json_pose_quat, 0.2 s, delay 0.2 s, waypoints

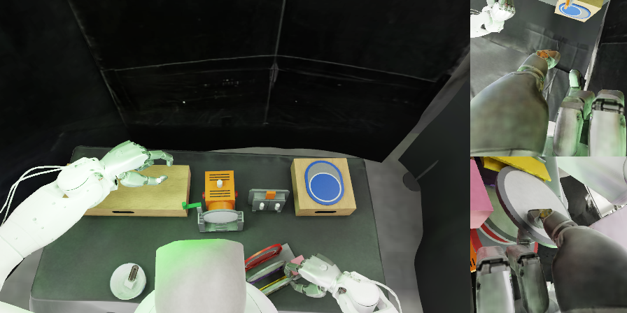R 217 -225 132, -4 53 -85, -92 -36 -18, 3, tips -41 -88 192, -41 -98 191, -26 -78 97, -6 -80 91, 13 -87 80. L 450 142 382, 9 -72 -69, 88 -27 39, 26, tips -45 79 194, -44 112 194, -25 78 97, -4 81 92, 15 85 82. Camera 48 -43 1220, 48 0 -88, 4 -100 2
{"right": {"position": [0.217, -0.225, 0.132], "rotation": [0.219, -0.807, 0.522, 0.169], "gripper": 0.003, "thumb": [-0.041, -0.088, 0.192], "index": [-0.041, -0.098, 0.191], "middle": [-0.026, -0.078, 0.097], "ring": [-0.006, -0.080, 0.091], "little": [0.013, -0.087, 0.080]}, "left": {"position": [0.450, 0.142, 0.382], "rotation": [0.357, 0.779, 0.489, -0.166], "gripper": 0.026, "thumb": [-0.045, 0.079, 0.194], "index": [-0.044, 0.112, 0.194], "middle": [-0.025, 0.078, 0.097], "ring": [-0.004, 0.081, 0.092], "little": [0.015, 0.085, 0.082]}}

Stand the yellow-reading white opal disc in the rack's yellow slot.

{"right": {"position": [0.217, -0.225, 0.122], "rotation": [0.213, -0.808, 0.521, 0.174], "gripper": 0.000}, "left": {"rotation": [0.358, 0.779, 0.488, -0.166], "gripper": 0.028}}
